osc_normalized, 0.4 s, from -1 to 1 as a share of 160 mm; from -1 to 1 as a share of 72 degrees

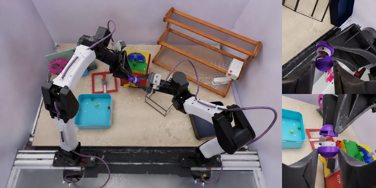R 314 2 237, 26 97 0, 86 -23 45, 35. L 331 43 257, -3 -77 -64, -1 -64 77, 32. Camera -155 3 963, 48 -2 -88, 0 -100 2

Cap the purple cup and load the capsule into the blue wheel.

[-0.001, 0.000, -0.002, 0.000, 0.000, 0.000, 1.00, 0.012, -0.033, -0.022, 0.000, 0.000, 0.000, 1.00]
